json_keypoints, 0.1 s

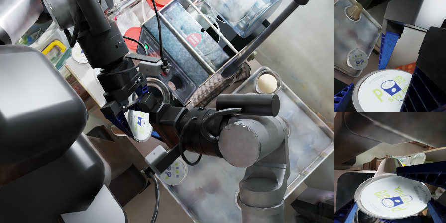R 192 -92 360, -50 58 -65, 0 75 66, 95. L 193 -91 361, -19 -84 -51, -67 -27 69, 102. Camera 191 -191 951, 11 13 -99, 76 -65 0
{"right": {"points": [252.0, -161.1, 437.9, 191.7, -135.3, 322.0, 192.0, -48.9, 398.6]}, "left": {"points": [215.7, 9.7, 421.3, 152.2, -107.4, 402.9, 233.5, -75.0, 318.4]}}

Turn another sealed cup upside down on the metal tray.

{"right": {"points": [252.3, -161.5, 437.6, 191.9, -134.1, 323.1, 192.2, -50.6, 397.3]}, "left": {"points": [215.0, 8.8, 421.7, 154.2, -107.3, 400.5, 230.9, -77.4, 321.9]}}
